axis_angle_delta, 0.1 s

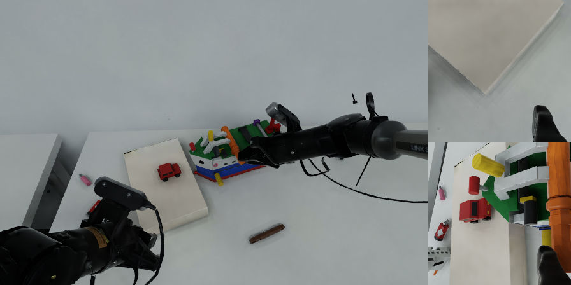R 432 -33 112, 30 73 -61, 23 -68 -70, 28. L 237 171 133, 51 -24 -83, -45 -89 -2, 25. Camera 37 36 585, 68 1 -73, -1 -100 -3

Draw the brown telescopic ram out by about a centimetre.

right position: -1.6 -2.3 1.4; rotation: -0.96 0.00 -0.29 1.6; gripper: 2.8
left position: 0.8 -4.2 -1.4; rotation: 0.09 0.01 -1.00 8.7; gripper: 2.6
